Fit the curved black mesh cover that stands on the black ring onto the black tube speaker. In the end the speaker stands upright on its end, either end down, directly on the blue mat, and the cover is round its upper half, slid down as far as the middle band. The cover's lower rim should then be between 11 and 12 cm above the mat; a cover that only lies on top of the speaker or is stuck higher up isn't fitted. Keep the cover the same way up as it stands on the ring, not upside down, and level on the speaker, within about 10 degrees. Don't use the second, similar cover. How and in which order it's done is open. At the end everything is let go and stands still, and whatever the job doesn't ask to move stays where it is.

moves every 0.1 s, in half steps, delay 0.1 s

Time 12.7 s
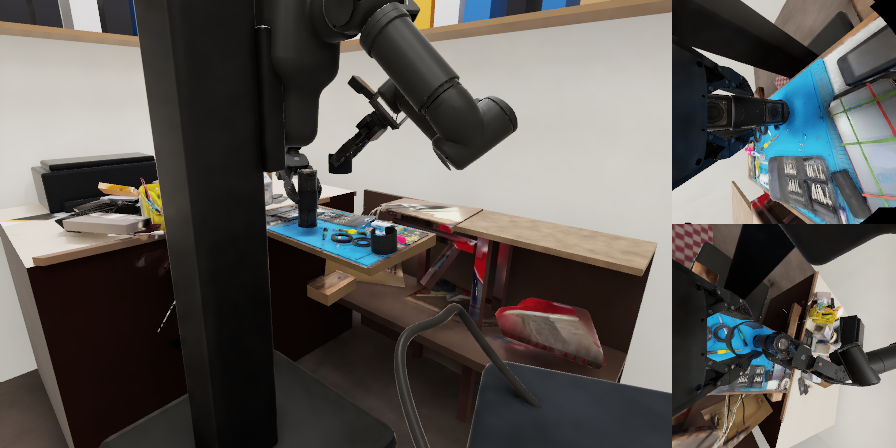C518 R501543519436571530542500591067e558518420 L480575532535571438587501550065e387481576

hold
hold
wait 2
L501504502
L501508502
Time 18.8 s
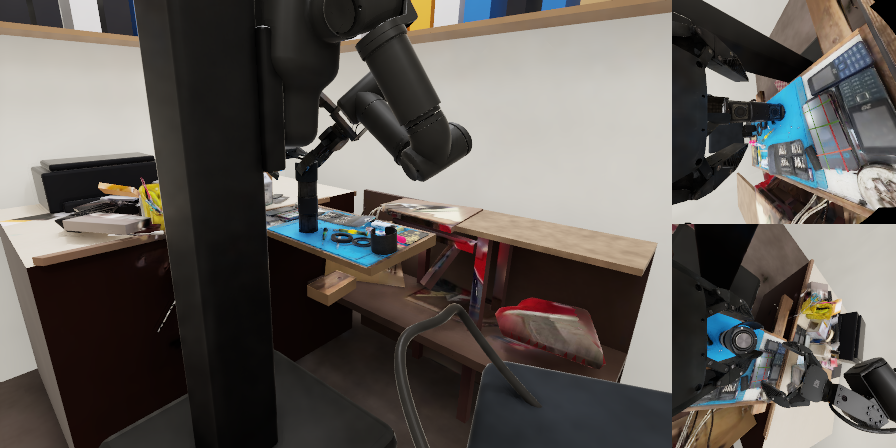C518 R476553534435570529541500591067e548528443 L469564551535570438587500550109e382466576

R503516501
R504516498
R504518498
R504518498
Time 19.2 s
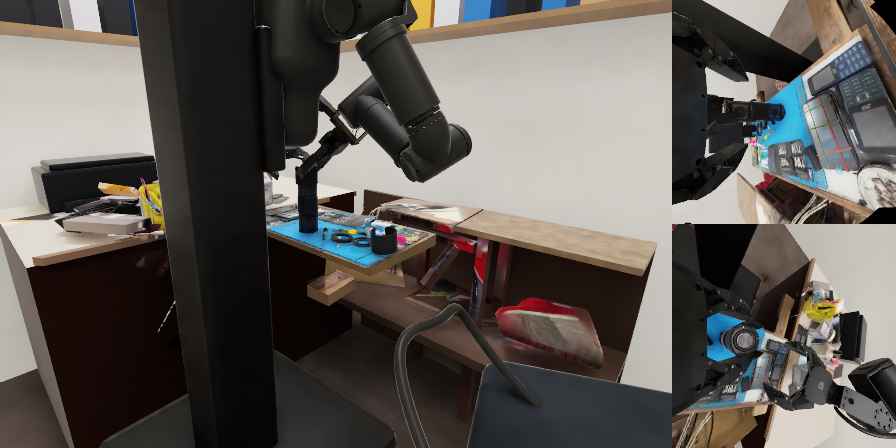C518 R476555534435570530542500591067e547528441 L469564551535570438587500549109e382466576

R504518498
R504518500
R504518500
R504518500
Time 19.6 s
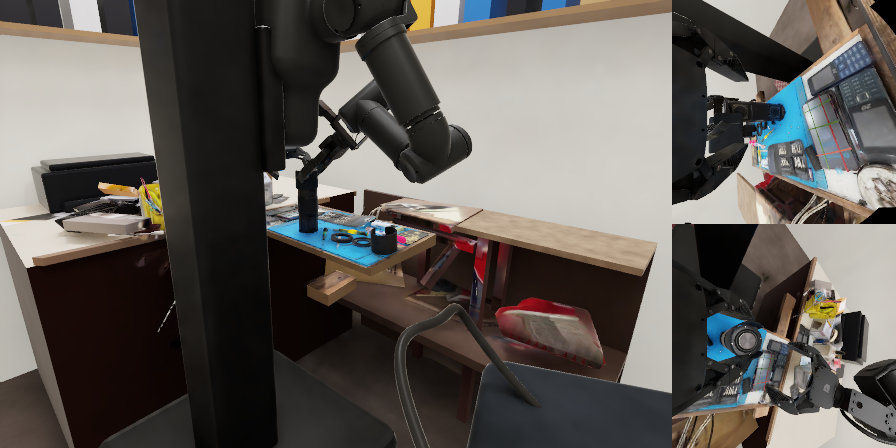C518 R476558534435570529542500591067e547529440 L469564551535570438587500549109e382466576

R504516498
R504516498
R503518501
R504518500
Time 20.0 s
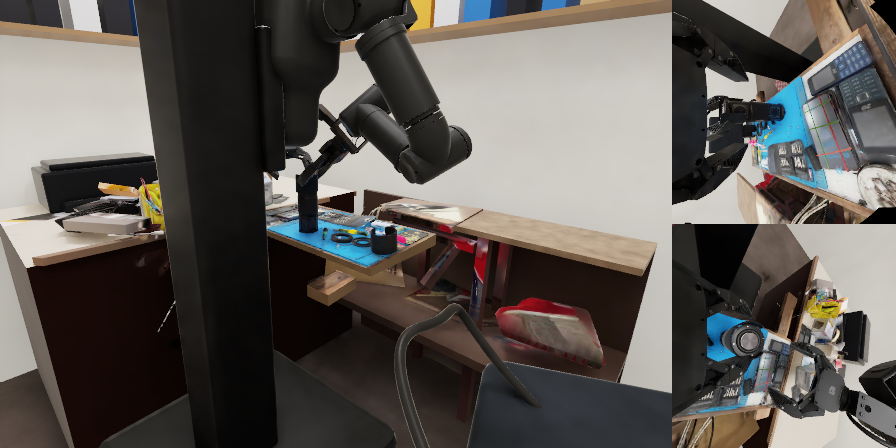C518 R476561534435570530542500591067e546529438 L469564551535570438587500549109e382466576

R504518498
R504516498
R504514498
R504512500
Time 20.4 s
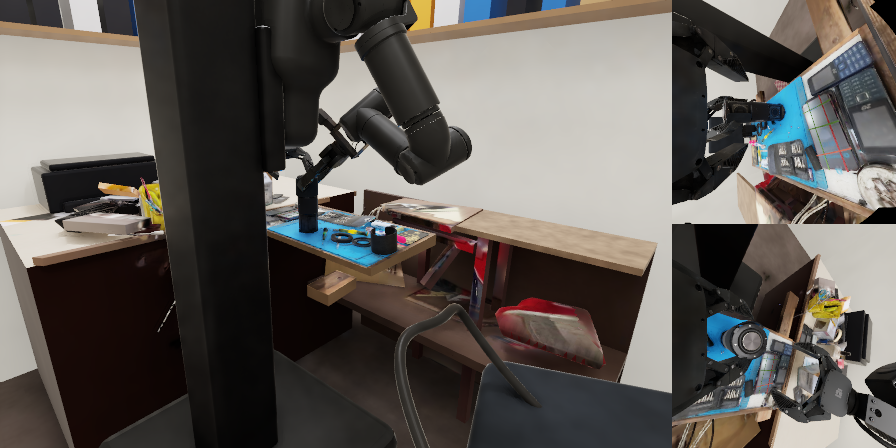C518 R476564534435570529542500591067e546529437 L469564551535570438587500549109e382466576

R504512500
R500500500
R500500500500500500500
hold
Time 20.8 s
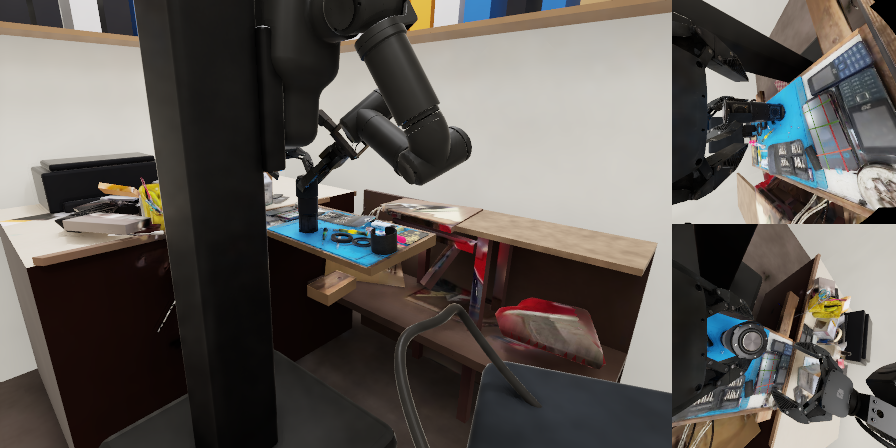C518 R476564534435570530541500591066e546529437 L469564551535570438587500549109e382466576

hold
hold
hold
R502502499500500500540
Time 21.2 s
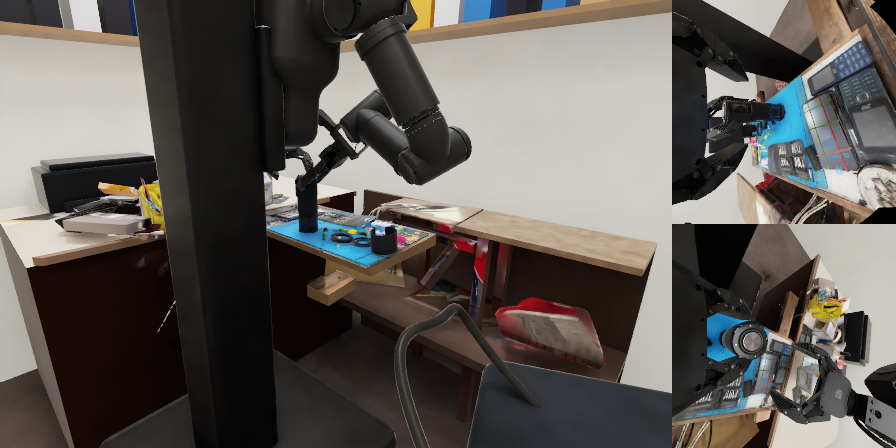C518 R476564534435570530541500591066e546529437 L469564551535570438587500549109e382466576

R502502499500500500540
R512492496500500500534
R519484494500500500516
R532470487500500500505
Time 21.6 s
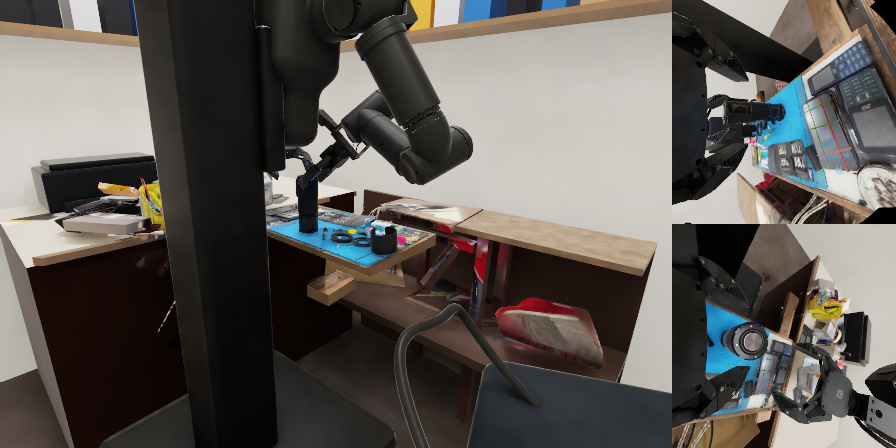C518 R477563533435570529541500591108e547528436 L469564551535570438587500549109e382466576

R543458483
R553450480
R557448478
R550456484
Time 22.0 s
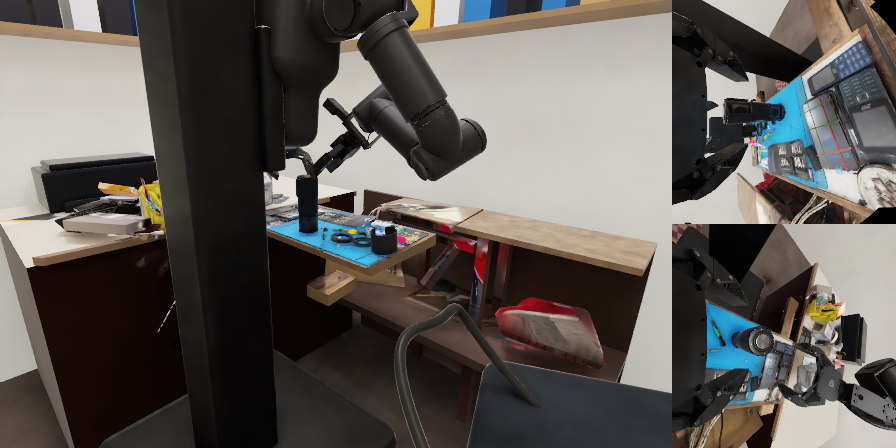C518 R486554529434570528540501591109e552525433 L469564551535570438587500549109e382466576

R542462486
R523478492
R509492500
hold
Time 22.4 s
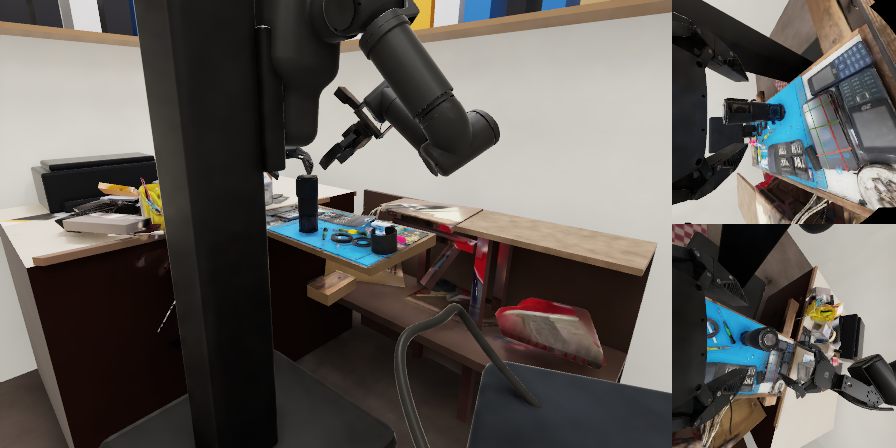C518 R492549527435570529541500591108e555523430 L469564551535570438587500549109e382466576

hold
hold
hold
hold
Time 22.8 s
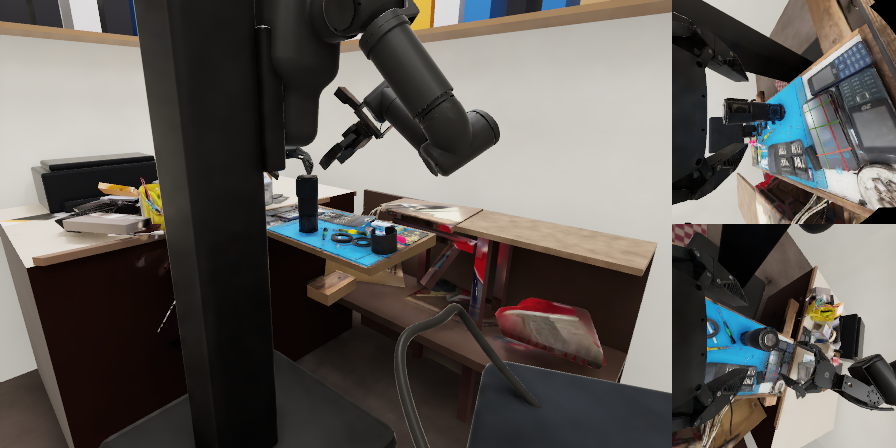C518 R492549527435570529541500591108e555523430 L469564551535570438587500549109e382466576

hold
hold
hold
hold
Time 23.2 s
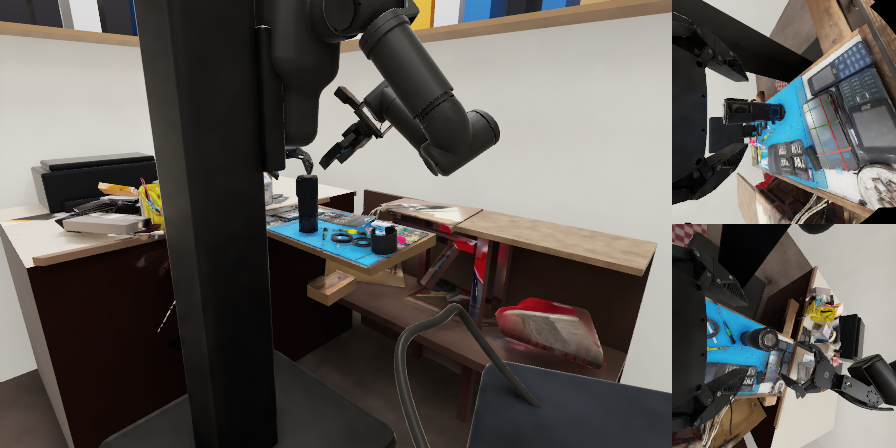C518 R492549527435570529541500591108e555523430 L469564551535570438587500549109e382466576

hold
hold
hold
hold
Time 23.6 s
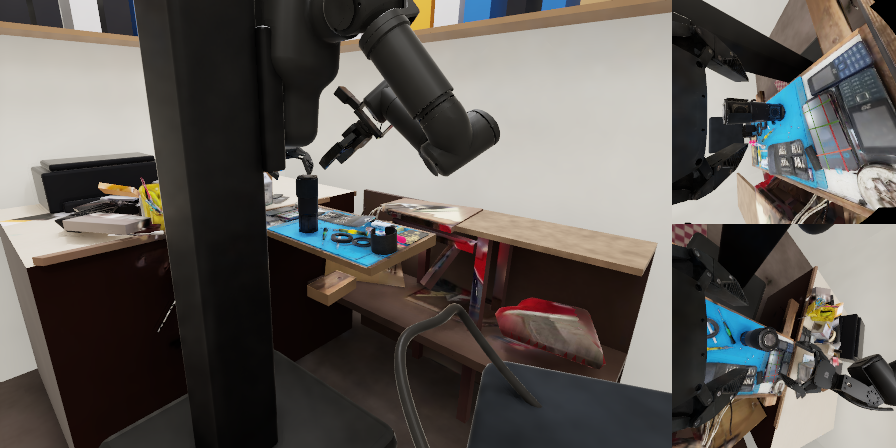C518 R492549527435570529541500591108e555523430 L469564551535570438587500549109e382466576

done
